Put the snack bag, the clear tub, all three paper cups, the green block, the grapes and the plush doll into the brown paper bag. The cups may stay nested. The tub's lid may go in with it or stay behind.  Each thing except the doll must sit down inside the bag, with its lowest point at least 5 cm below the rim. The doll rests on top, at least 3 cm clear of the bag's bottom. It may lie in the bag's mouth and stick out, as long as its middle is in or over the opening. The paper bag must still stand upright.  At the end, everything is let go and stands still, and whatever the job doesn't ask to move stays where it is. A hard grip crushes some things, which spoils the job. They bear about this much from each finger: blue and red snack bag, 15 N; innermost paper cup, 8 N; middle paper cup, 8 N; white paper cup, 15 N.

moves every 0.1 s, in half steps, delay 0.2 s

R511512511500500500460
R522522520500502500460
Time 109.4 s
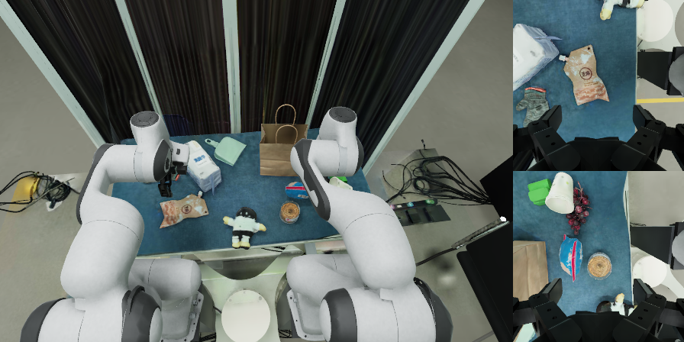C558 R558728386500600500499500400085e559645268 L431730381498600498503498400085e434645263

R540540535500502500460
R554558548498504499460
R558562547496502498460
R561568551496502498463
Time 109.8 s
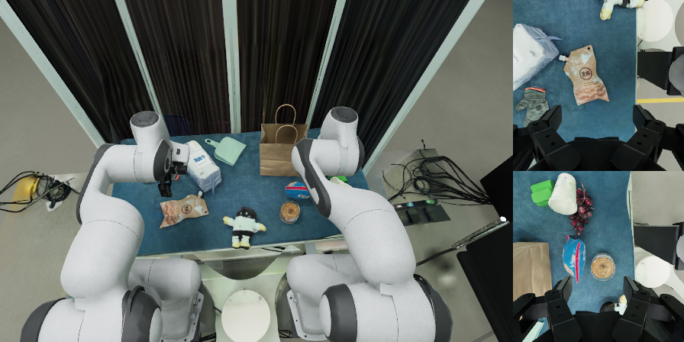C558 R560730389499600502498502400058e559644270 L431730381498600498503498400085e434645263

R562568553496502498473
R567568558497502497483
R555552546497500497492
R553556545497500497500
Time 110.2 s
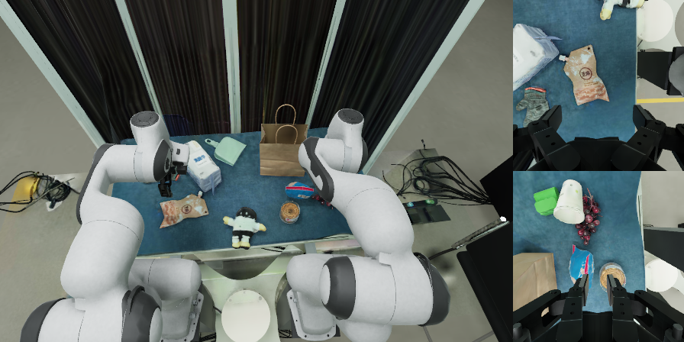C558 R568739396499600502496501400020e559640280 L431730381498600498503498400085e434645263

R552562547497500497500
R557570551497502497500
R549560539
R549566539
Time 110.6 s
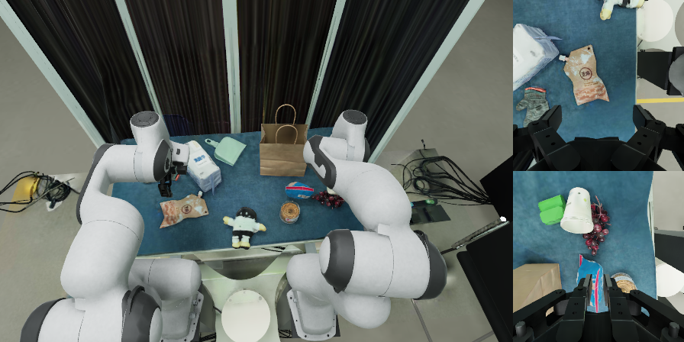C558 R574746402499600502494502400016e560638291 L431730381498600498503498400085e434645263

R548572541497500497500
R550578542497502497500
R542568534
R537564530
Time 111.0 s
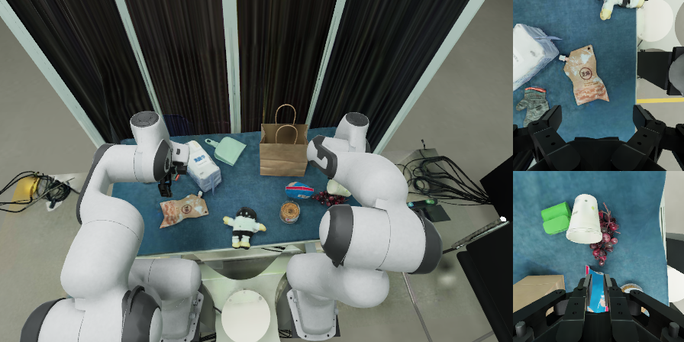C558 R579755407499600501492501400016e561637303 L431730381498600498503498400085e434645263

R533556526
R527550524
R524546521497500501500
R521540517
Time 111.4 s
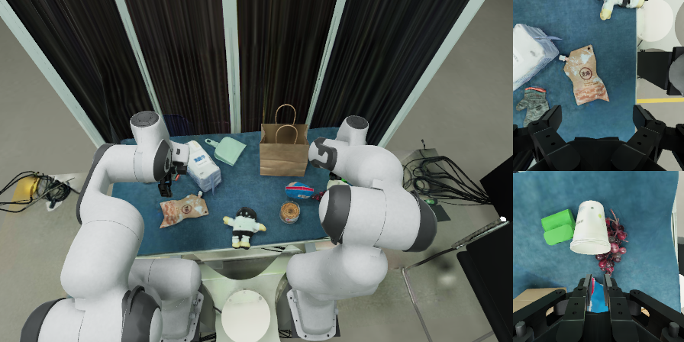C558 R584764411501600500491500400016e562637313 L431730381498600498503498400085e434645263

R517534516
R514528512
R513526512
R513526512500502500500
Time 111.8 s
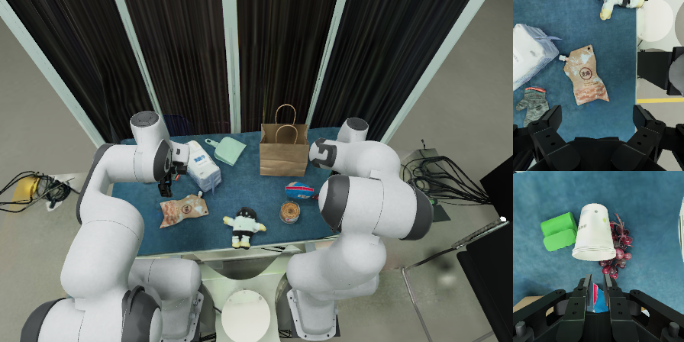C558 R586769413501600499491499400016e563638319 L431730381498600498503498400085e434645263

R513526510
R511524509
R510520506
R509514506
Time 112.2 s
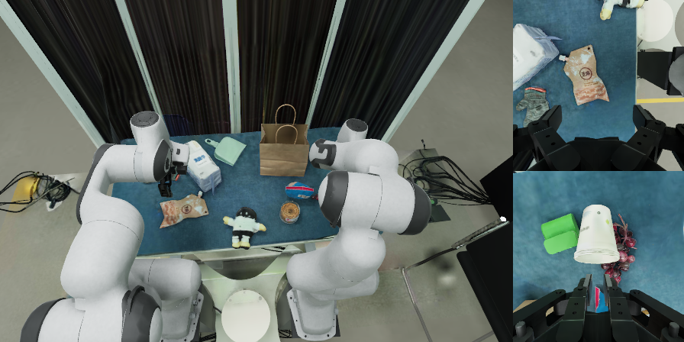C558 R587771414501600500491500400016e563639322 L431730381498600498503498400085e434645263

R507510505
R507508505
R507508503
R506508502
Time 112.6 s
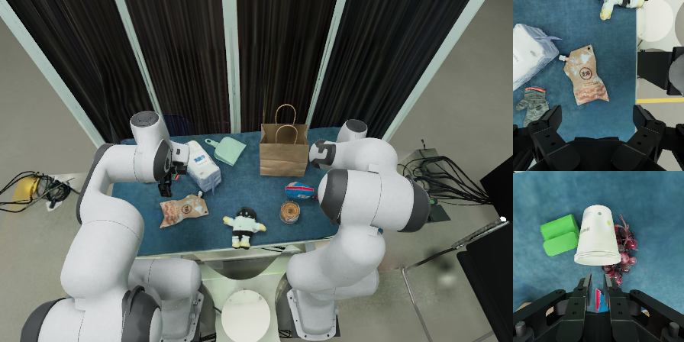C558 R587772414501600499491500400016e563639323 L431730381498600498503498400085e434645263

R504506502
R502504501
hold
hold
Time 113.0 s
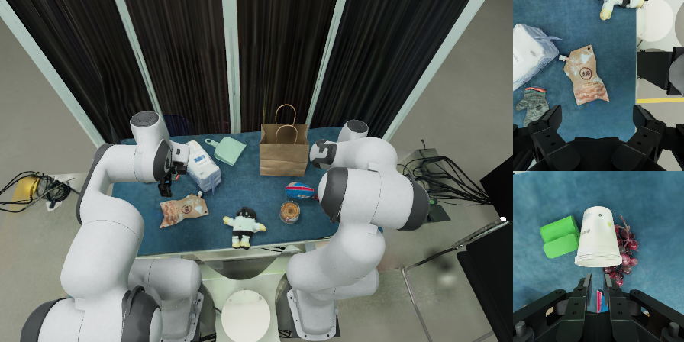C558 R588773414501600499490499401016e564640324 L431730381498600498503498400085e434645263

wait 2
R503514499
R504532495500498500500
R507548494
R507558492
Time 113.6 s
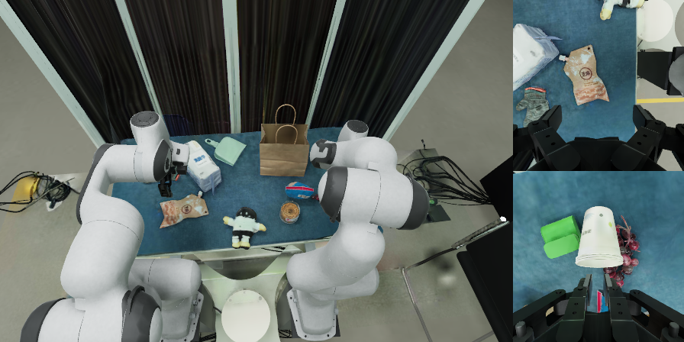C558 R588774415501600500490500400016e564640325 L431730381498600498503498400085e434645263

R509552493
R512540492
R520520493
R531502493
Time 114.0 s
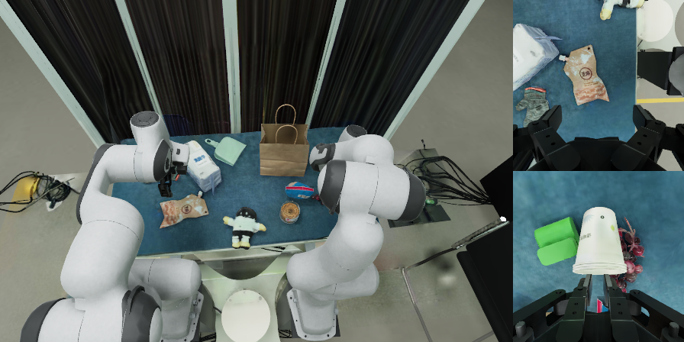C558 R589781414501600499491499400016e564641330 L431730381498600498503498400085e434645263

R539490494
R545482495
R547480495
R546482493
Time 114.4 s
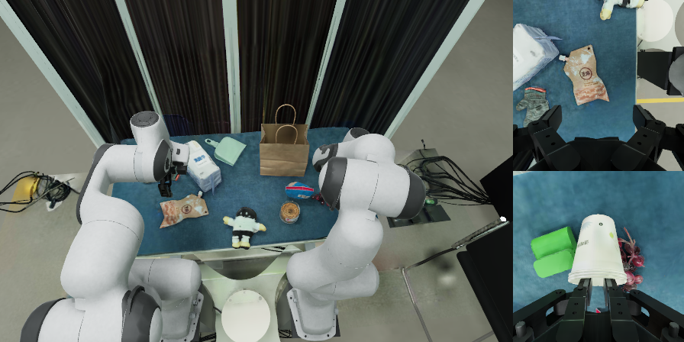C558 R594782414501600500491500400016e565642332 L431730381498600498503498400085e434645263

R545484490
R543486489
R543492489
R543496489
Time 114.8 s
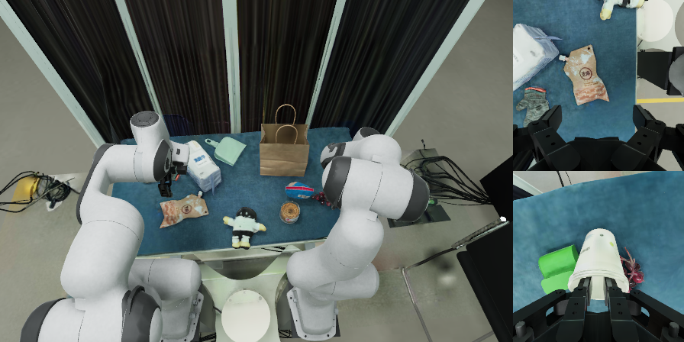C558 R602781414502600501491501400016e567642332 L431730381498600498503498400085e434645263

R541500491
R538504492
R522504494
R510504496
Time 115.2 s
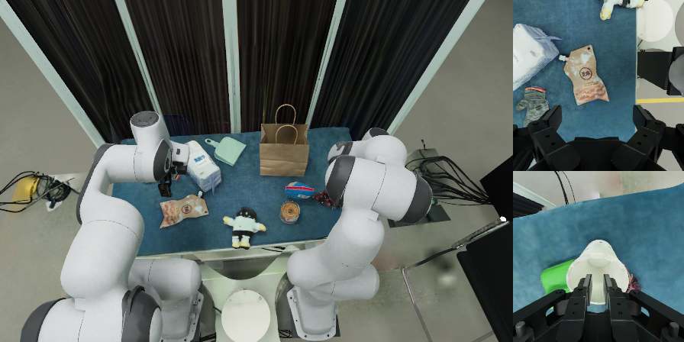C558 R610780413502600501491501400016e569642332 L431730381498600498503498400085e434645263

R499490497
R494476498
R494470493497494503500
R496466490497492503500
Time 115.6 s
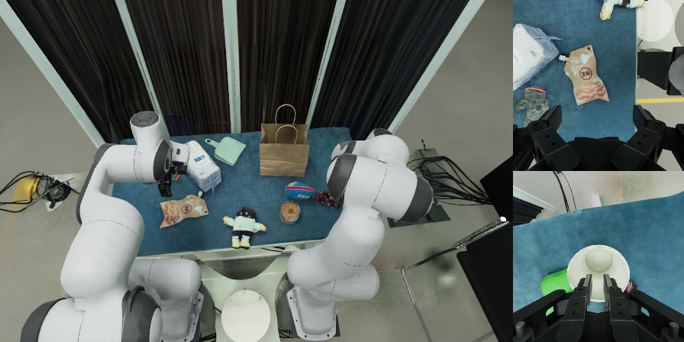C558 R612780412502600501491501400016e569643332 L431730381498600498503498400085e434645263

R499468476497482503500
R503472467497476503500
R501478466497478501500
R500482463497480501540
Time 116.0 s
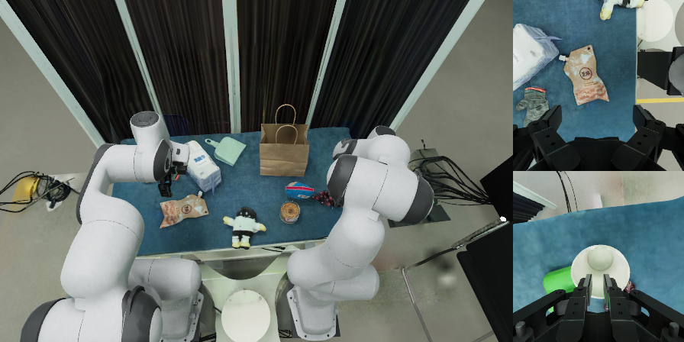C558 R613777413501600501496501400016e569642331 L431730381498600498503498400085e434645263

R495486464497480501540
R496486462497480501540
R496486462497480501540
R495484464497480501540
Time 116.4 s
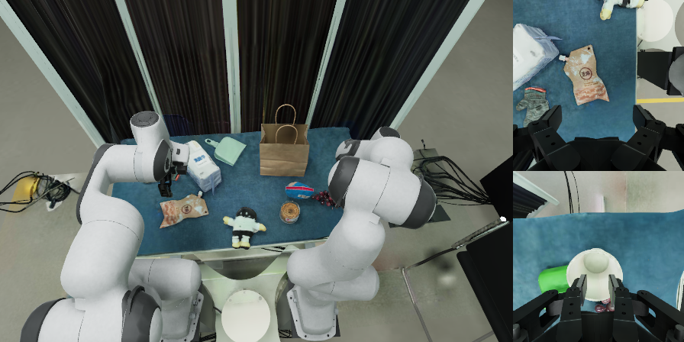C558 R615776410500600501506501400032e569642329 L431730381498600498503498400085e434645263

R495484464498482499539
R493484469498452499530
R492486473496420498521
R492488477496396498512
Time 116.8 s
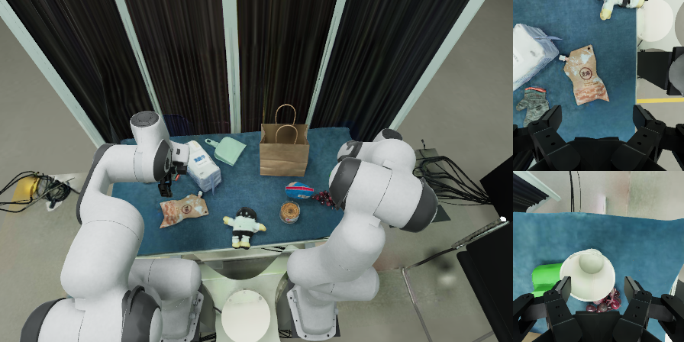C558 R616776408500600501517501401069e570641328 L431730381498600498503498400085e434645263

R491490479496386498500
R491490479496382498500
R491490479496378498500
R489490480496378498500
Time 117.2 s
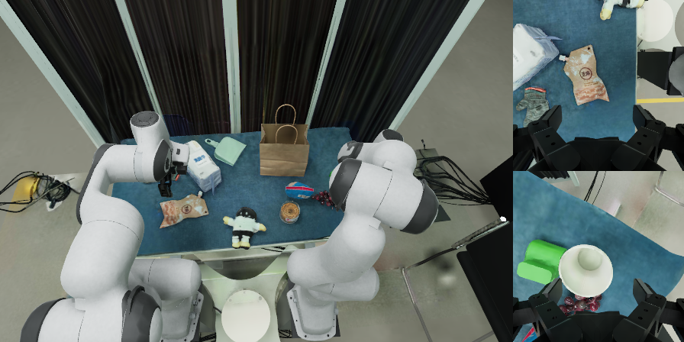C558 R616776407500600501561501421085e569641327 L431730381498600498503498400085e434645263

R488490482496378498500
R486490481496396498500
R488490482496412498500
R488490482496444498500
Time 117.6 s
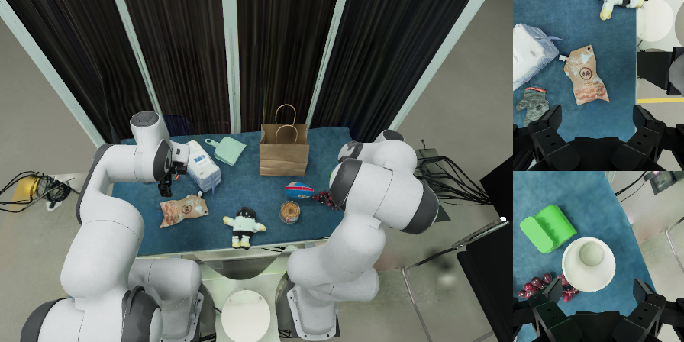C558 R616776407500600501595500470085e570641327 L431730381498600498503498400085e434645263

R488490482496468498500
R488490482496484498500
R488490482497490501500
R488490482497494501500
